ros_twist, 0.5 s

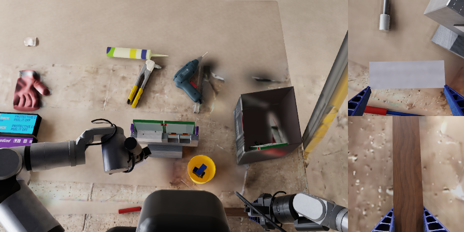R 180 -283 29, 1 54 -84, 100 0 1, 32. L 333 155 135, 17 -2 -99, 45 -89 9, 92. Camera 55 -18 1173, 41 2 -91, 2 -100 -1

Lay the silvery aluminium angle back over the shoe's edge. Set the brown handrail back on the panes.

right_twist: {linear: {x: 0.000, y: 0.000, z: 0.000}, angular: {x: 0.00, y: 0.00, z: 0.00}}
right_gripper: {position: 0.000}
left_twist: {linear: {x: 0.069, y: -0.235, z: 0.095}, angular: {x: 0.28, y: -0.53, z: -0.83}}
left_gripper: {position: 0.051}
